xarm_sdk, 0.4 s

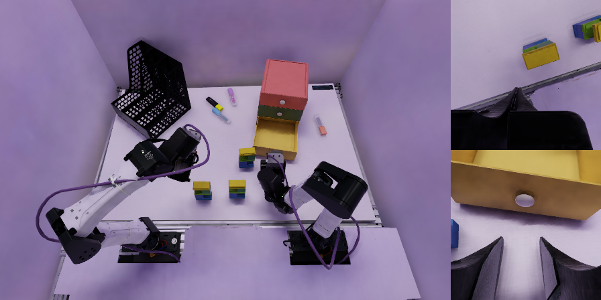R 296 -165 29, 95 -13 -28, -10 -99 11, 43. L 171 155 214, 46 -16 -87, -35 -94 -1, 0. Camera -185 8 952, 52 2 -86, 0 -100 -2
right.set_servo_cartesian([296.1, -165.2, 28.6, 158.8, -72.7, 14.4])
right.set_gripper_position(439)
left.set_servo_cartesian([171.5, 154.7, 214.1, -179.5, -29.3, -20.4])
left.set_gripper_position(0)

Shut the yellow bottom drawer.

right.set_servo_cartesian([366.2, -178.4, 54.8, 178.6, -79.2, -9.7])
right.set_gripper_position(442)
left.set_servo_cartesian([171.8, 154.9, 213.8, -179.4, -29.2, -20.5])
